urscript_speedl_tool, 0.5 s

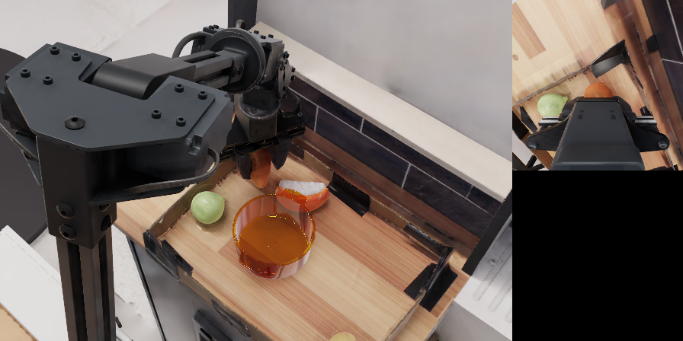R 4 567 405, 0 100 2, 93 -1 37, 28. Camera 619, 0 82 57, 100 0 0

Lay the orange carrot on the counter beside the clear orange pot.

speedl(in_tool([0.003, 0.003, 0.044, 0.00, 0.00, 0.00]), a=5)
rq_move(255)
